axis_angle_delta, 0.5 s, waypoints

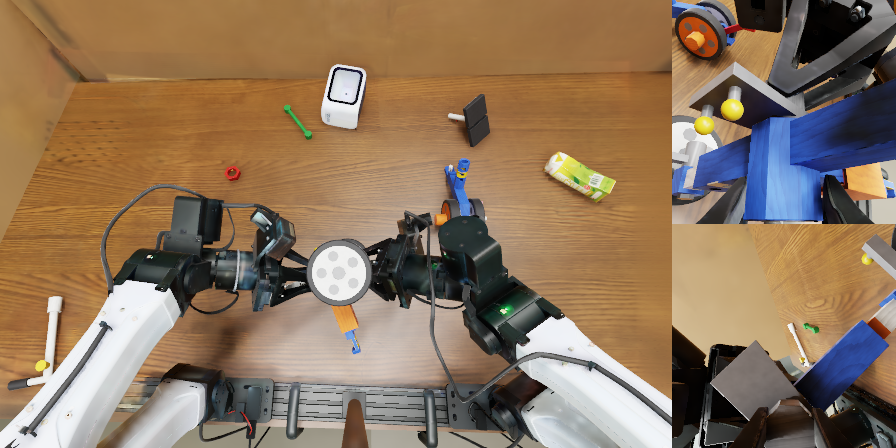R 202 11 198, 22 91 -35, -33 -27 -91, 22. L 185 74 192, 6 -92 -39, -86 -24 44, 33. Camera 42 6 748, 38 5 -92, 2 -100 -5

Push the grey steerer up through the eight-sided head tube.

right position: -2.1 0.8 0.3; rotation: -0.08 0.38 0.92 10.5; gripper: 0.3
left position: -0.3 -0.8 1.2; rotation: -0.81 -0.09 -0.58 3.3; gripper: 1.2
